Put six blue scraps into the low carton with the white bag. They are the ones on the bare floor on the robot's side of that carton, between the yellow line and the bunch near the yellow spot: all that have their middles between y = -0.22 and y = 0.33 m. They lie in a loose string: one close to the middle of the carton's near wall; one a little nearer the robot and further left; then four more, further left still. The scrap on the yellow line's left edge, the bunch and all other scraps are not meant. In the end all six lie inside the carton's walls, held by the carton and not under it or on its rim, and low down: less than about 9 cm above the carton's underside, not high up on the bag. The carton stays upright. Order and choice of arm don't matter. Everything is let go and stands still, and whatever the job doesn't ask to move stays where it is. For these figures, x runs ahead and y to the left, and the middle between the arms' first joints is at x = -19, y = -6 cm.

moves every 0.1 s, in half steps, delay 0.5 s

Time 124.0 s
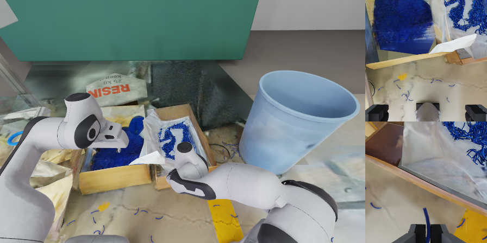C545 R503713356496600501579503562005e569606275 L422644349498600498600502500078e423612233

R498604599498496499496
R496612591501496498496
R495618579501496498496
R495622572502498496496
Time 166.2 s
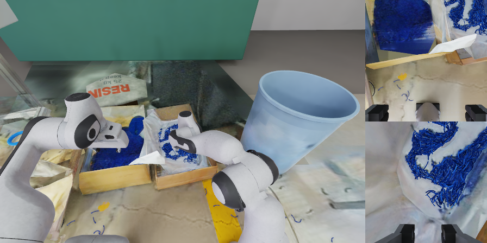C545 R507714407500600500573500569027e553619306 L422644349498600498600502500078e423612233

hold
hold
hold
hold
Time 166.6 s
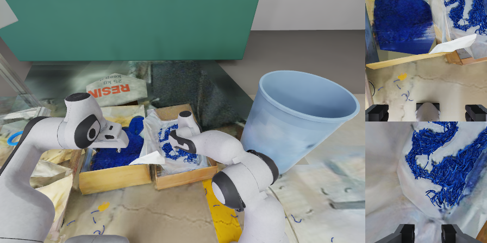C545 R507714407500600500573500569027e553619306 L422644349498600498600502500078e423612233

done
